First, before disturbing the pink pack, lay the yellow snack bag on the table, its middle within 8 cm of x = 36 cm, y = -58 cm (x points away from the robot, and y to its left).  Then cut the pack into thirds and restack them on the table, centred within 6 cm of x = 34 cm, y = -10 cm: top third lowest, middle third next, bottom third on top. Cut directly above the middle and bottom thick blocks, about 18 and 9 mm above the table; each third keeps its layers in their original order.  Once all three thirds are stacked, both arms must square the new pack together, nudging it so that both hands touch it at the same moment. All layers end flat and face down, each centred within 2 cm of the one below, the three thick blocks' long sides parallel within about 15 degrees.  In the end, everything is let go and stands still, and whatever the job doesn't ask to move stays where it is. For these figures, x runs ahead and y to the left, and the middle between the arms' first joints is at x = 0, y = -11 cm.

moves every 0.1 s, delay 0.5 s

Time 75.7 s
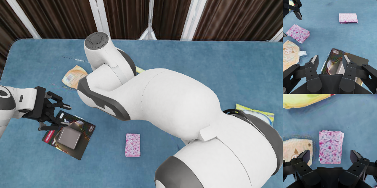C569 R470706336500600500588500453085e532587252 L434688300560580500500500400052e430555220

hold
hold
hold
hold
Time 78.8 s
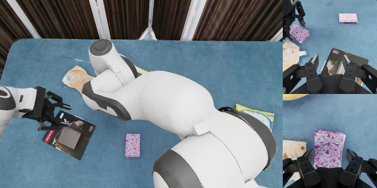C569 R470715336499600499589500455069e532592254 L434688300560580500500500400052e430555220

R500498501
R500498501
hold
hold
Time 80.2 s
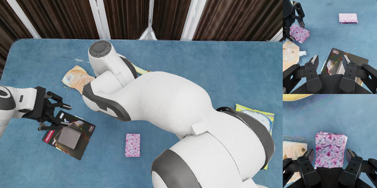C569 R470716336500600500590500456058e531592255 L434688300560580500500500400052e430555220

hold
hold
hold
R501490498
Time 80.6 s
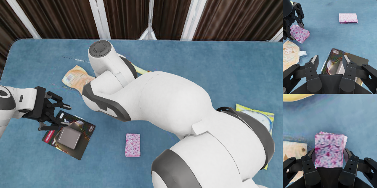C569 R470716336500600500590500456058e531591254 L434688300560580500500500400052e430555220

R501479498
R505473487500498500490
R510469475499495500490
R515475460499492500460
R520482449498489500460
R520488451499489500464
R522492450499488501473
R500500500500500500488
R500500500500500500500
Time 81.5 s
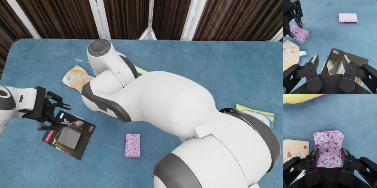C569 R471711334500600501590500457036e532587252 L434688300560580500500500400052e430555220

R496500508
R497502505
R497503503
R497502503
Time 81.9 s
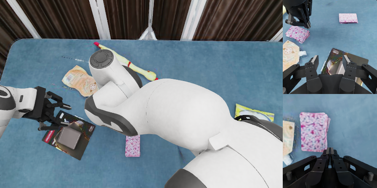C569 R476709322502600500593498463001e535580247 L434688300560580500500500400052e430555220

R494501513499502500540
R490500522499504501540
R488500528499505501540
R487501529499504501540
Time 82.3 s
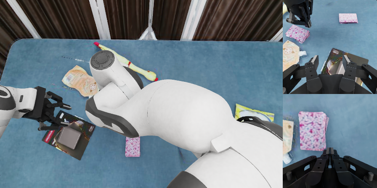C569 R475709323501600500593499462001e535579247 L434688300560580500500500400052e430555220

R488503525498504501539
R490503517498503501526
R490503514498503500513
R491502511498502500500
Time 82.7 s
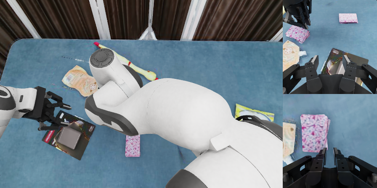C569 R474708327501600501592500460029e535581248 L434688300560580500500500400052e430555220

R491501511
R491501511498502500500
R492501511498502501500
R492501511498502501500
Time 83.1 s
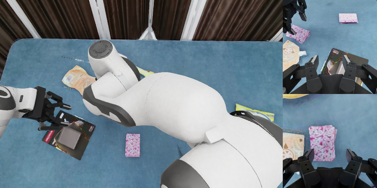C569 R473708333500600501591500458068e534585251 L434688300560580500500500400052e430555220

R493501509
R494501506
R494500503
R495500501
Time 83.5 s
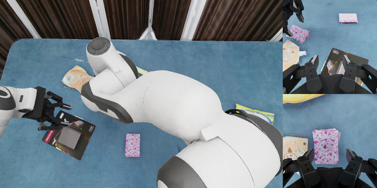C569 R471709335501600501590500457068e533587252 L434688300560580500500500400052e430555220

R495499500
R495499500
R496500500
R498500500
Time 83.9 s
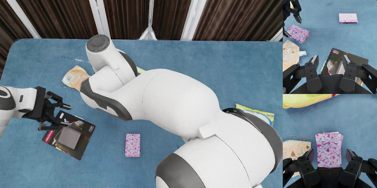C569 R471709337501600501590500456068e532589253 L434688300560580500500500400052e430555220

hold
hold
hold
hold
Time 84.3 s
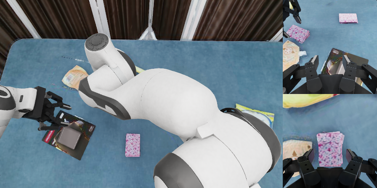C569 R470709337501600500589500455068e532589253 L434688300560580500500500400052e430555220

hold
R502505498
R503510497
R503510497
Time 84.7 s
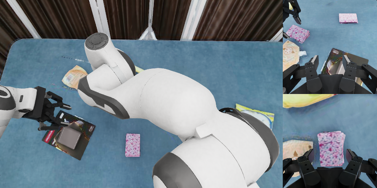C569 R469709338500600499589500455068e531590253 L434688300560580500500500400052e430555220

R502512497
R501512498
R500510499
R499510500
R499510501
R499507502
